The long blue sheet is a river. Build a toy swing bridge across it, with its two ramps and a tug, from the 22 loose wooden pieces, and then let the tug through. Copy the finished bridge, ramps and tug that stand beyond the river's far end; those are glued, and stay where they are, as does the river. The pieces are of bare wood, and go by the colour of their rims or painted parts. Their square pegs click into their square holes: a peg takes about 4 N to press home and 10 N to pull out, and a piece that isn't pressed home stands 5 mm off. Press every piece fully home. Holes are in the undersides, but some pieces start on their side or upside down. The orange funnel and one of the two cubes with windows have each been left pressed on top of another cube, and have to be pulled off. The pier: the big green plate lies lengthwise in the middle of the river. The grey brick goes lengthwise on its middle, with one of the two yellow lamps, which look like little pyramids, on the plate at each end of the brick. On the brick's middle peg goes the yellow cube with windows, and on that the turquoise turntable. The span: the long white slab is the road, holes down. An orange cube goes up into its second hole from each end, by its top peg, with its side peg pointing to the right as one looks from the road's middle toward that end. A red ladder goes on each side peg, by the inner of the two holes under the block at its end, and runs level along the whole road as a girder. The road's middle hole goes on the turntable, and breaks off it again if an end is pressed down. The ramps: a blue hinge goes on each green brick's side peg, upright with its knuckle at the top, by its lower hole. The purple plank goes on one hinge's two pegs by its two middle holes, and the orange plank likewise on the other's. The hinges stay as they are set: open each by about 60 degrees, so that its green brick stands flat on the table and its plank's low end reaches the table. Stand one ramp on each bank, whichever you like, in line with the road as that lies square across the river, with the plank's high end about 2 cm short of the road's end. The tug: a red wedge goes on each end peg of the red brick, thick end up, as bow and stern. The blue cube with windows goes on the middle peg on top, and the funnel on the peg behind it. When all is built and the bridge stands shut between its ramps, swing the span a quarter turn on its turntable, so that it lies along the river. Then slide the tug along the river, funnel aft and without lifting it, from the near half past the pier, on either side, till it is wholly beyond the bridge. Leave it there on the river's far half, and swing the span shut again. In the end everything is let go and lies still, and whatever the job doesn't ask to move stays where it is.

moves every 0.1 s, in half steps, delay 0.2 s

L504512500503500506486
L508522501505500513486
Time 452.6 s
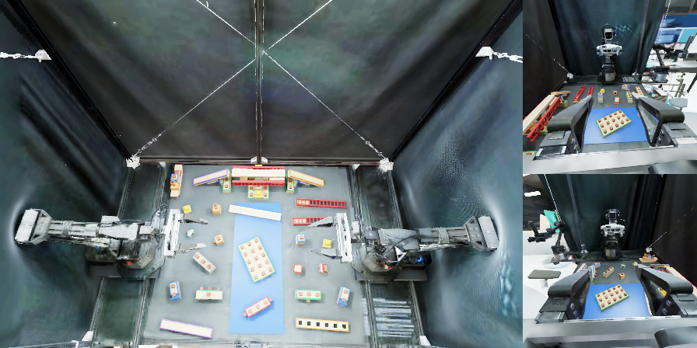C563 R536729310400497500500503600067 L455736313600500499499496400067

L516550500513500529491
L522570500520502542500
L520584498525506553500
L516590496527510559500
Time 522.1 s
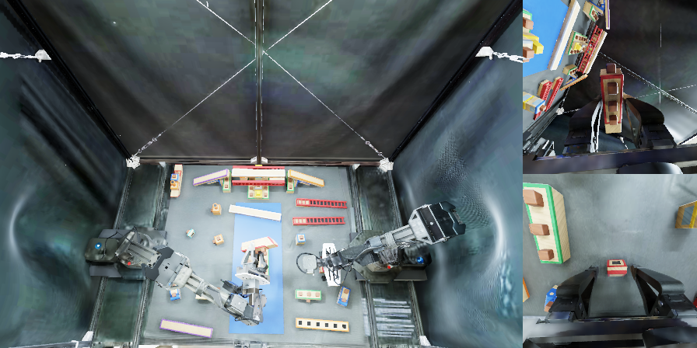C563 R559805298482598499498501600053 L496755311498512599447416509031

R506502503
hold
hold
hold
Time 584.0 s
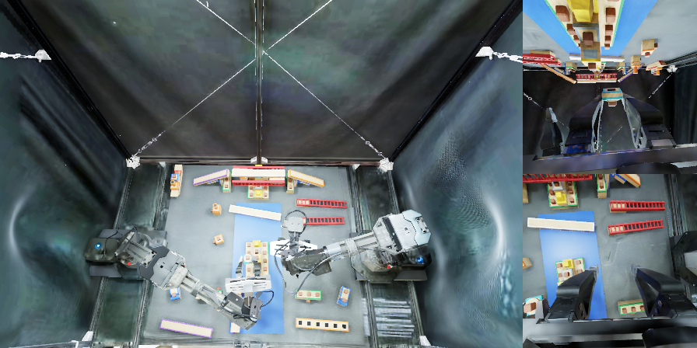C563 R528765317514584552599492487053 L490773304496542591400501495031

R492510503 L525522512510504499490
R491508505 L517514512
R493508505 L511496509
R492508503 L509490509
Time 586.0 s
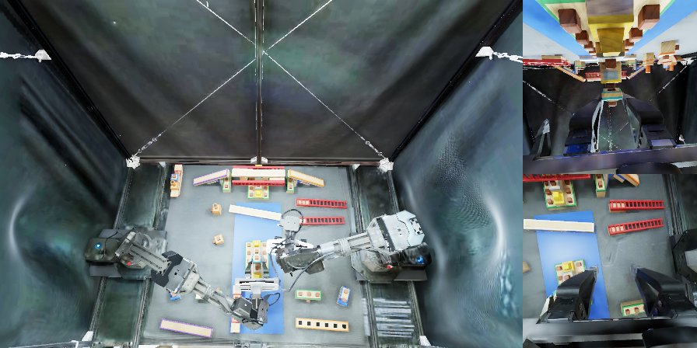C563 R527767318517584552598490485053 L495779306499535594400500499031

hold
L500490502502500500490
L500484504506500501490
L500486504
L500494504504498500490
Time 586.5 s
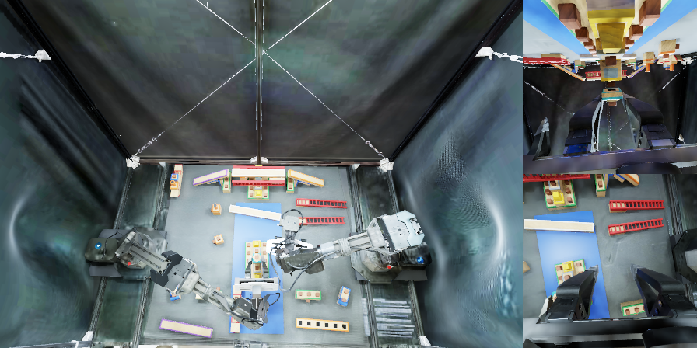C563 R527767318517584552598490485053 L495778306499533594400501498031

L500504502
L502510502
L502512502
L502512502
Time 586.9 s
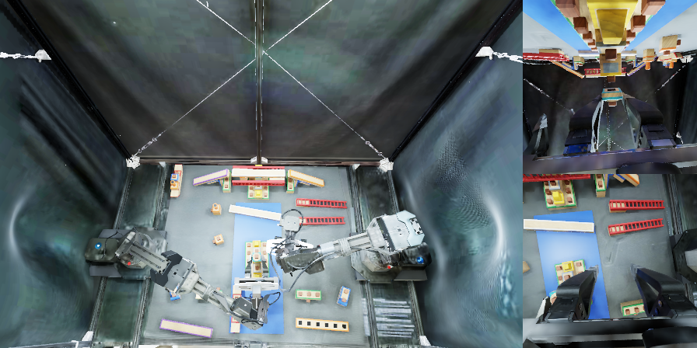C563 R527767318517584552598490485053 L495777306498532595400502498031

L500512504
L500514504
L500514504
L500514504
L500512502
L500512502
L500508500
L500504498
hold
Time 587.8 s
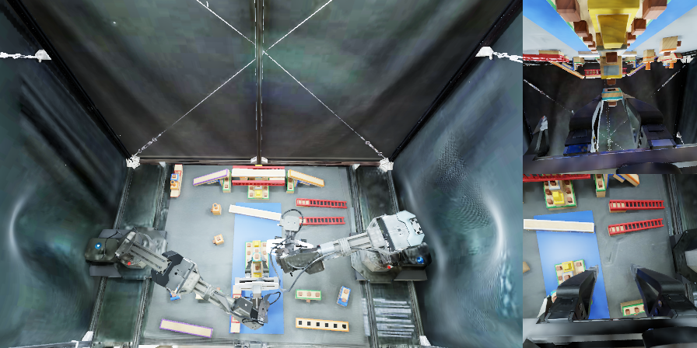C563 R527767318517584552598490485053 L495778307498532595400501498031

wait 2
L500502500
L500504502502500500490
L500508502
L500510504
L500512502502500502490
L498512504
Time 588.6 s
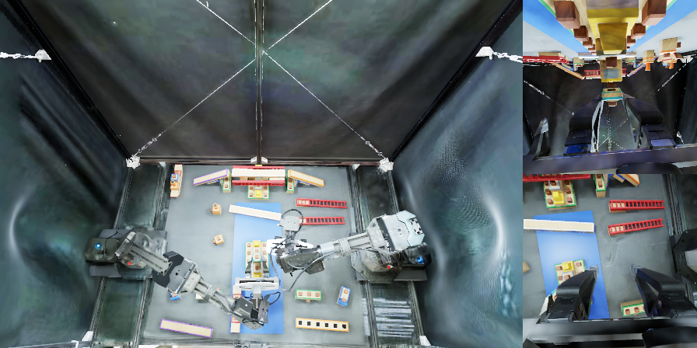C563 R527767318517584552598490485053 L495779307498531595400501498031

L498512502504500502490
L498510502
L498508502
L498504502
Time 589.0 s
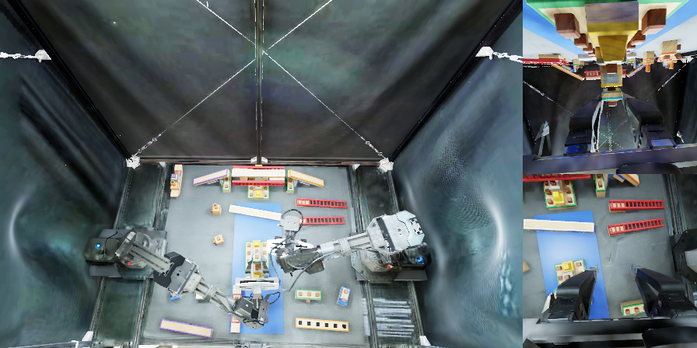C563 R527767318517584552598490485053 L495781307498530595400499498031

L496512500500500502490
L496518500498498504490
L492528497496498504490
L490534497493498505490
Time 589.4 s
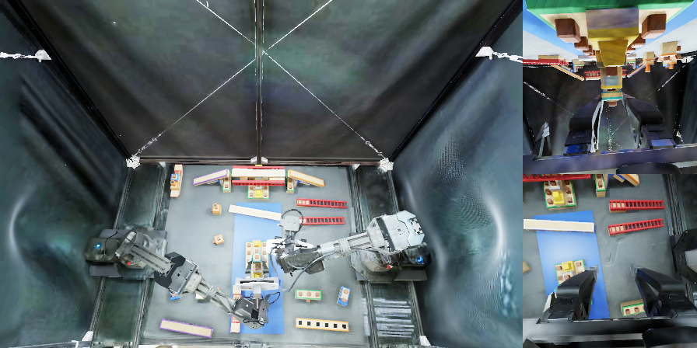C563 R527767318517584552598490485053 L495782307497530595400499498031

L488540497491496505490
L484548495489496507490
L483556492489496509490
L481560492487496511490
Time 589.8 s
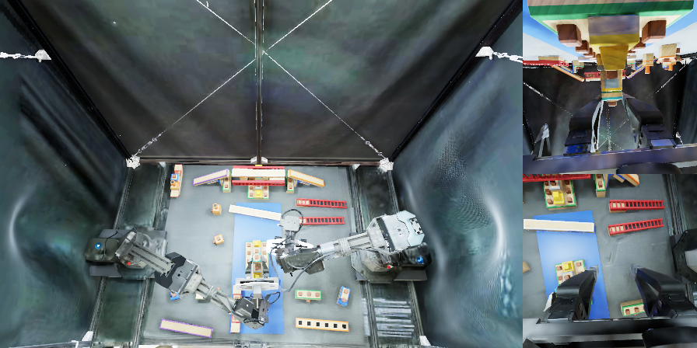C563 R527767318517584552598490485053 L495783307497532595400500497031

L479568490485496511490
L477576488483496512490
L475582488483494514490
L473586485482496516490
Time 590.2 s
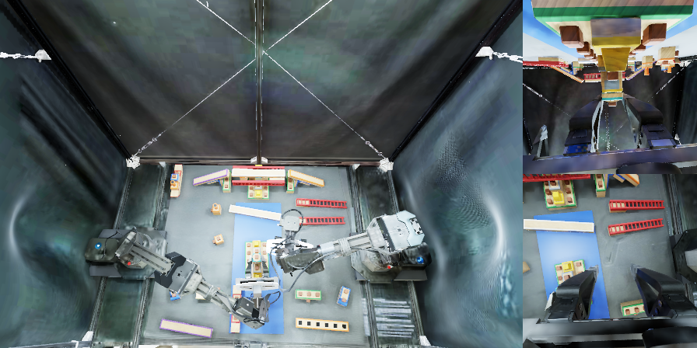C563 R527767318517584552598490485053 L495783307497533594400502496031

L471586485484496517490
L473586487484496517490
L477572488489498515490
L481562488491500513490
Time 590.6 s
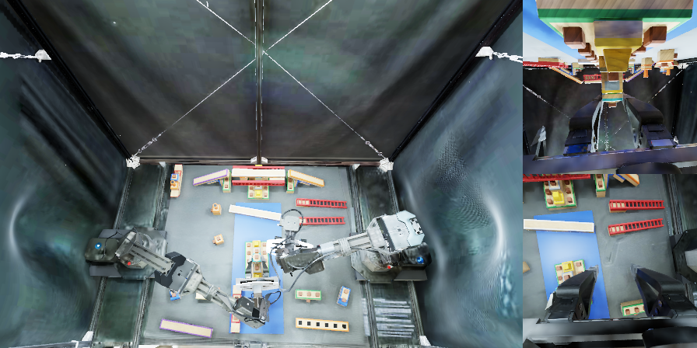C563 R527767318517584552598490485053 L495783307496534594400503495031

L485546493495500512490
L491530493499502510490
L494516495501504506490
L498500500506504505490
L500496500506504505490
L500492502506504503490
L500494500
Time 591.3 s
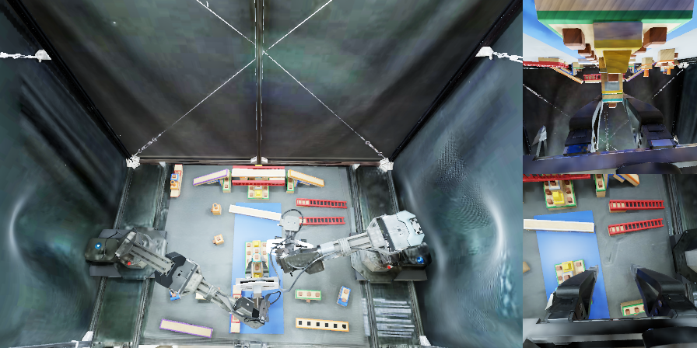C563 R527767318517584552598490485053 L495783307497533594400502496031

L498494500
L498496500
L498496498
L496496498
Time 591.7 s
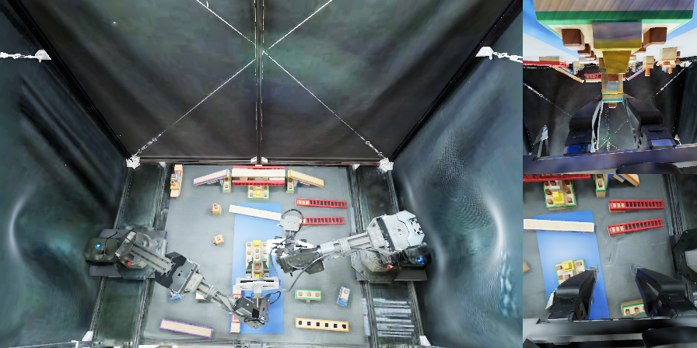C563 R527767318517584552598490485053 L495783307497532595400502497031

L498496498
L498494496
L498494498
L498496498
L500496498
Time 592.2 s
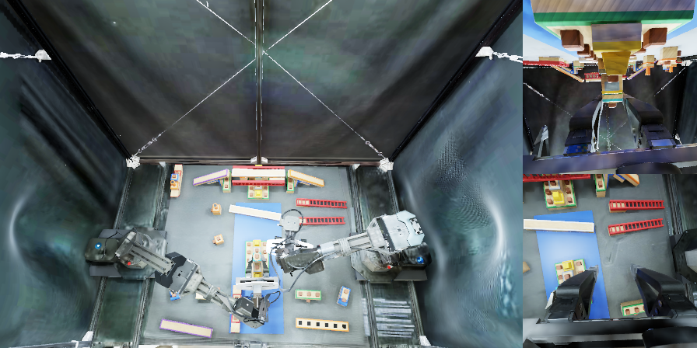C563 R527767318517584552598490485053 L495783308498531595400501497031

L500494496
L498496498
L500496500
L500496498
L500496500
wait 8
L500500500500500500523
L500500500500500500523
L500500500500500500520
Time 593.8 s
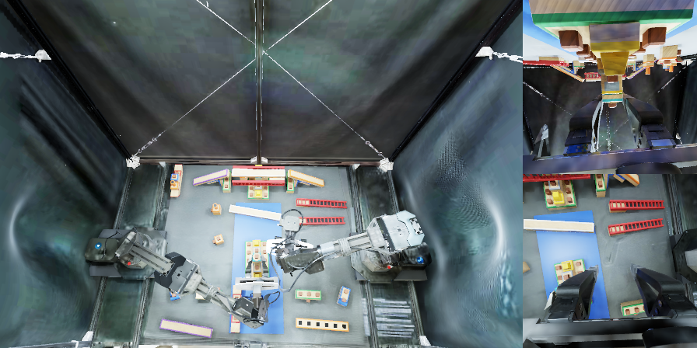C563 R527767318517584552598490485053 L495783307498531595400501497032

hold
L500506502
L500504500
hold
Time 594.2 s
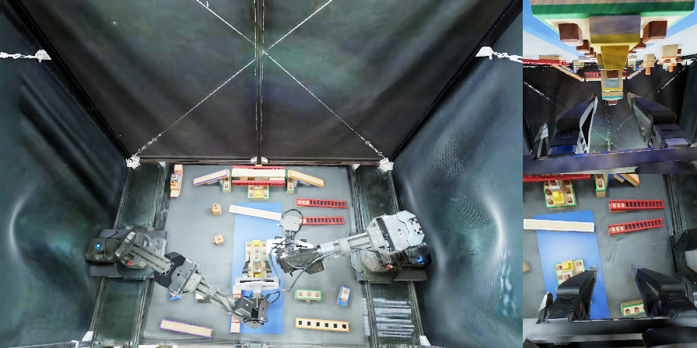C563 R527767318517584552598490485053 L495782307498531595400501497052

L502494484498500500500
L503484466498500498500
L499470452492500495500
L491466447486502497500
L474464475476502496500
L461452504467500493500
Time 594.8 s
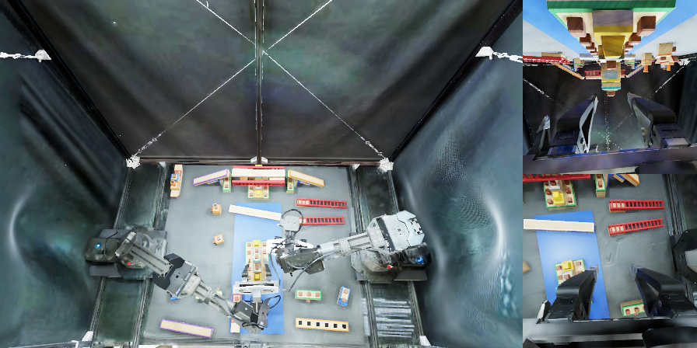C563 R527767318517584552598490485053 L494779301498534594400502497052

L436456540457498492500
L418464560450498493500
L408484584446502499500
L403500593445506503500
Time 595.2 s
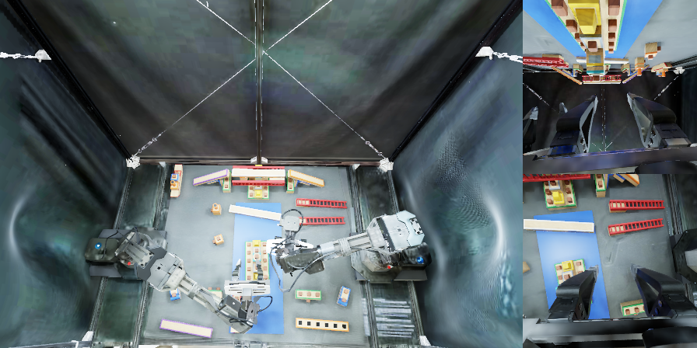C563 R527767318517584552598490485053 L482770306501558581400505498052

L412522604449512511500
L421534609450516515500
L433546616452514516500
L440548619454510516500
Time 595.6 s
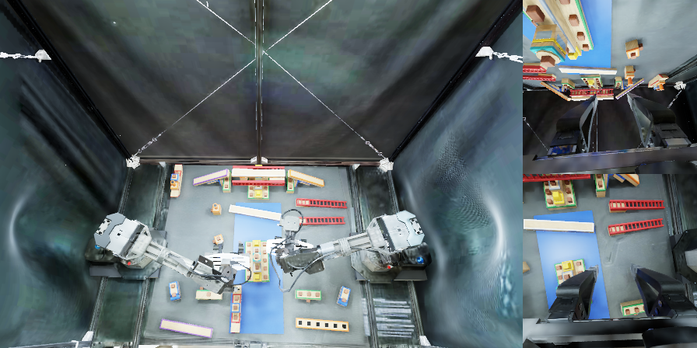C563 R527767318517584552598490485053 L469770322503578562400500505052

L447544613457502512500
L452540604457494508500
L458534586462490502500
L463530573464486501500
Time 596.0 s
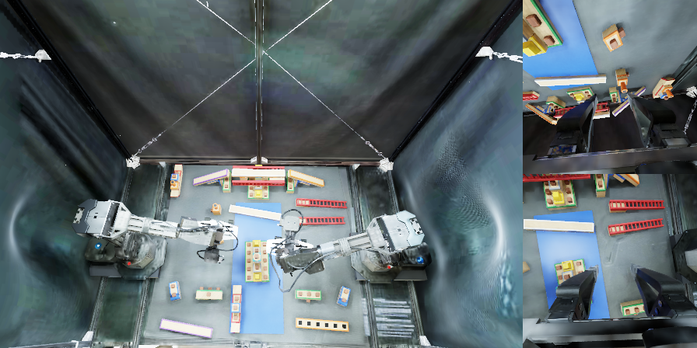C563 R527767318517584552598490485053 L459776343500592540401495510052

L470530561468486497500
L475534556473488493500
L484536539480490494500
L492538521488492497500
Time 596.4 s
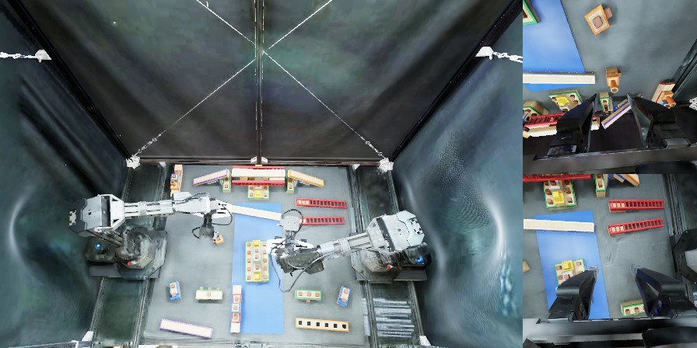C563 R527767318517584552598490485053 L453779355500597522400499505052

L497530506492496501500
L498528500494498503500
L498522500494498503500
L500522500496498504500
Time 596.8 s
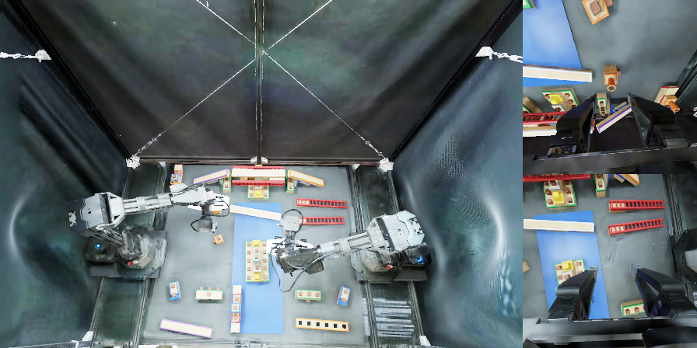C563 R527767318517584552598490485053 L452781358502598519400502502052

L498522500496498504500
L498522500496498504500
L500516500
L500510500
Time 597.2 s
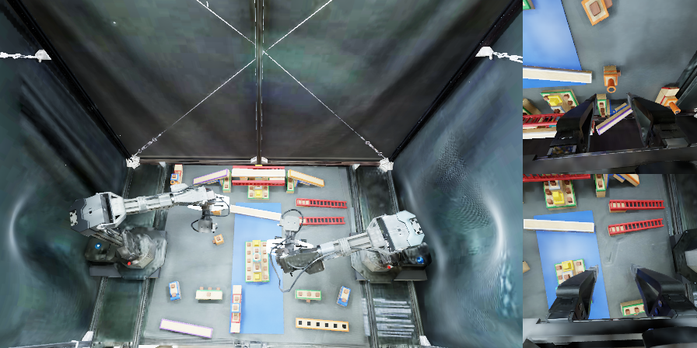C563 R527767318517584552598490485053 L452783358501598518400501502052

L500506500
hold
hold
hold
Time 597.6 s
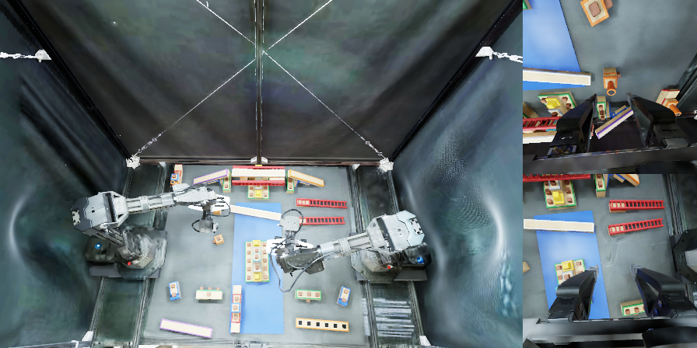C563 R527767318517584552598490485053 L452784358501599517400501501052

hold
L500510502
L500520504
L499538506
L499550510
L499554510
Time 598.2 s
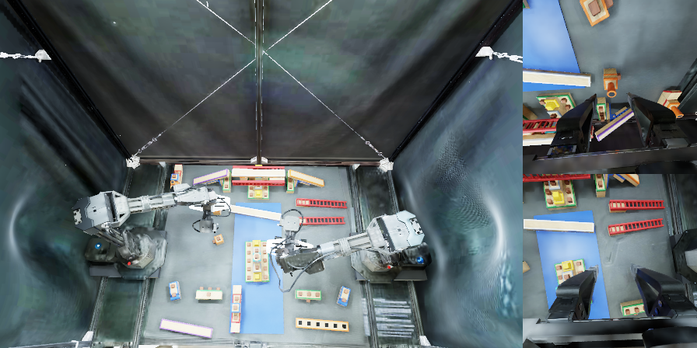C563 R527767318517584552598490485053 L452787358501599517400501502052

L499552510
L499540508
L497528506
L496516502
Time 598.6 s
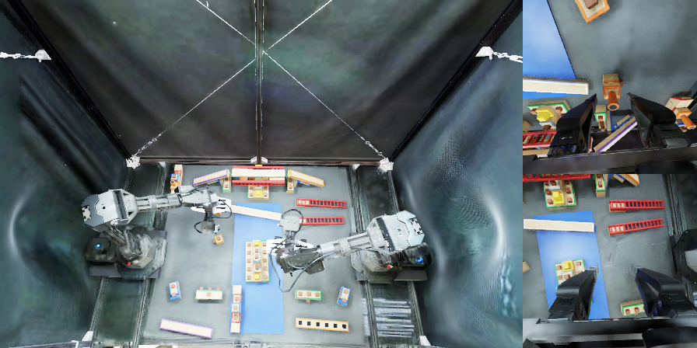C563 R527767318517584552598490485053 L452796360501599517400501502052

L498506502
hold
hold
hold
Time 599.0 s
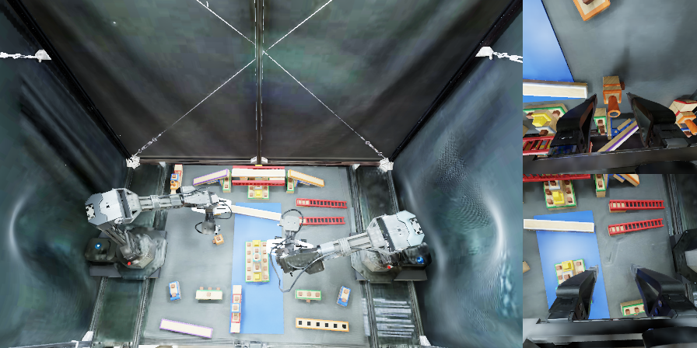C563 R527767318517584552598490485053 L452797360501599517400501502052

L498500502500498502460
L498502500500500502460
L498500500500500502460
L500498502500498500470
L502498500500500500470
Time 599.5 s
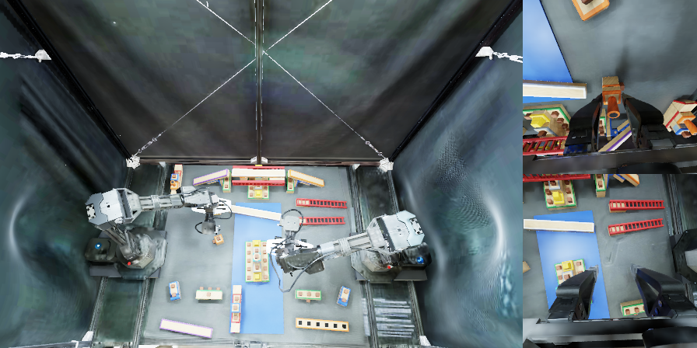C563 R527767318517584552598490485053 L452798360500599517400500502031

L502498502500500500470
hold
hold
hold
hold
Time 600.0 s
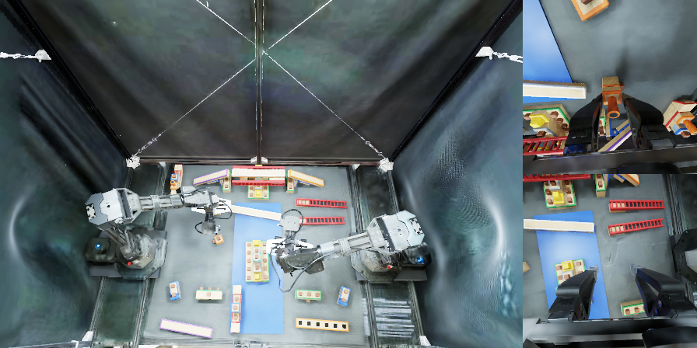C563 R527767318517584552598490485053 L452798360500599517400500501031

hold
L504498502
L508476501502500496490
L516454502503500492490
L532432497506500480490
L545424492507502471490
R498502498496494500500 L572446481508504455490
R494504497492488499500 L591470473510504441490
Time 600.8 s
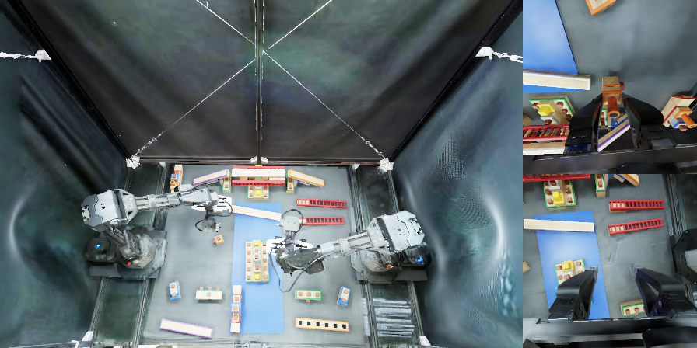C563 R527767318517584552598490485053 L456788361511597520401511501031

R487508493482474498500 L592486459506504434490
R480508494474464502500 L583488450502504434490
R476508494469454505500 L574478441498504434490
R471508489467448509500 L566470436496506433490
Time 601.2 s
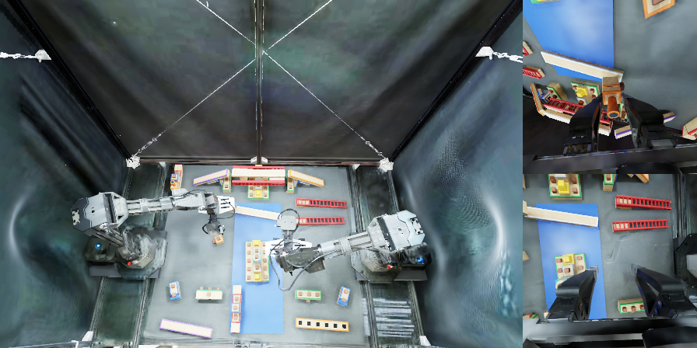C563 R524768316510588546599488500053 L470786357542588524409542502031

R467502489471444513500 L555460429492508433490
R463496488474442516500 L545452424488510433490
R461488488478442522500 L534442421484512434490
R457482490481442526500 L522438418482512436490
